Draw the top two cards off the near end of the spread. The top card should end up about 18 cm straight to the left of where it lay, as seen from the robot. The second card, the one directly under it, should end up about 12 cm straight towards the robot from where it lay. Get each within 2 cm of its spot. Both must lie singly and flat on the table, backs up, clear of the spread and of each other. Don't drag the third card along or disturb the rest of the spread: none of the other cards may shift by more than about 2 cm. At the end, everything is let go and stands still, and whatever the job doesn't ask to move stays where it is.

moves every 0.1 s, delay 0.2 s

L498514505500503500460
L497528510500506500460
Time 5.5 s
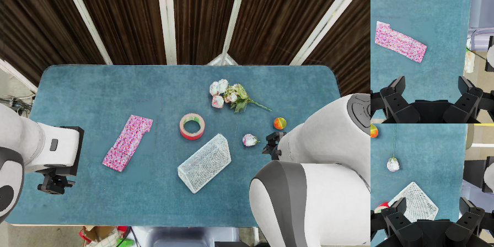C570 R554641269498600497501497400085e555553154 L431639272501600500500500400085e430553154

L495542514500508500460
L495542512498507500460
L494546513497508500460
L493547515498509501460
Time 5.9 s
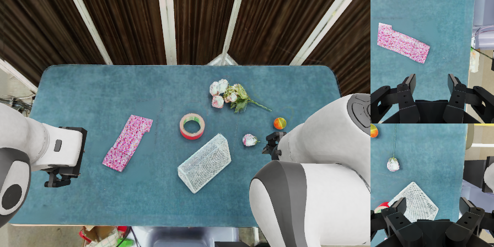C570 R554641269498600497501497400085e555553154 L430644274501600502496502400049e430552157

L493550517498511501467
L494543513498509501483
L494545512498509501500
L494546514498510501500
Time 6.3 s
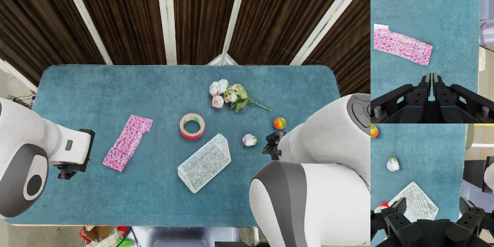C570 R554641269498600497501497400085e555553154 L429656279501600502488502401003e429549166

L493550515499511502500
L495543512498509502500
L495545512498509501499
L495546513498510501499
